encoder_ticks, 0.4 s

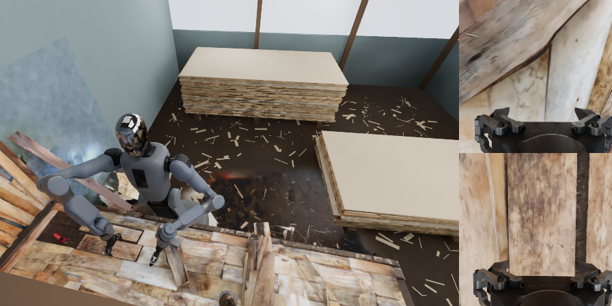R joints -128 -69 47 111 -100 23 3, 352 -201 -2, 4 -1 -100, -100 8 -4, 103. L joints 49 -53 -3 -115 -148 -32 -74, 399 84 47, 23 -43 -87, 96 -2 27, 102. Camera 855 617 1481, -71 -9 -70, -12 99 0
592,1259,2586,3311,910,2311,2077,103,2600,1442,2014,743,359,1689,1204,102

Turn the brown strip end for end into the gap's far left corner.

715,1297,2548,3373,884,2309,2139,103,2600,1442,2014,743,359,1689,1204,103
